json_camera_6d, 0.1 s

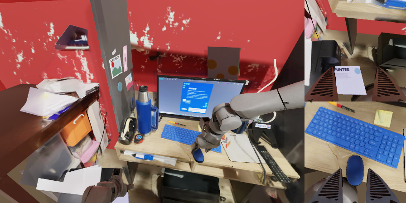R 265 277 695, -1 67 74, 100 -3 3, 74. L -184 530 775, 2 50 87, 100 1 -3, 119. Base. Camera 657, -1 -85 -53
{"right": {"position": [0.265, 0.277, 0.695], "rotation": [-0.043, -0.741, 0.670, 0.999, -0.027, 0.033], "gripper": 0.074}, "left": {"position": [-0.184, 0.530, 0.775], "rotation": [0.026, -0.868, 0.496, 0.999, 0.013, -0.031], "gripper": 0.119}, "base": [0.000, 0.000, 0.000]}

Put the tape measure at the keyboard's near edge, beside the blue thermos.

{"right": {"position": [0.266, 0.272, 0.690], "rotation": [-0.043, -0.742, 0.669, 0.999, -0.028, 0.033], "gripper": 0.075}, "left": {"position": [-0.184, 0.530, 0.775], "rotation": [0.026, -0.867, 0.497, 0.999, 0.013, -0.031], "gripper": 0.119}, "base": [0.000, 0.000, 0.000]}
